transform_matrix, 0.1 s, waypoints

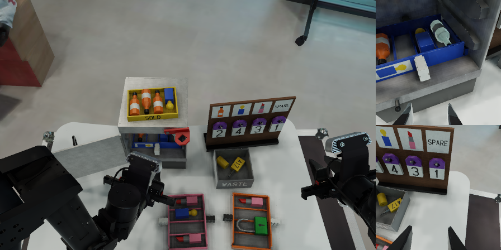R 272 -301 202, 84 18 -51, 21 -98 0, 31. L 324 60 92, 87 -32 -38, -36 -93 -4, 30. Camera -28 -5 780, 57 -3 -82, -4 -100 1
right matrix: 0.494 0.209 0.844 0.272 0.107 -0.978 0.180 -0.301 0.863 0.001 -0.505 0.202; gripper: 0.031
left matrix: 0.341 -0.365 0.867 0.324 -0.176 -0.930 -0.322 0.060 0.924 -0.043 -0.381 0.092; gripper: 0.030

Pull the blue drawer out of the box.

right matrix: 0.491 0.219 0.843 0.272 0.113 -0.976 0.188 -0.302 0.864 0.003 -0.504 0.202; gripper: 0.030
left matrix: 0.343 -0.232 0.910 0.331 -0.117 -0.972 -0.204 0.063 0.932 -0.037 -0.360 0.096
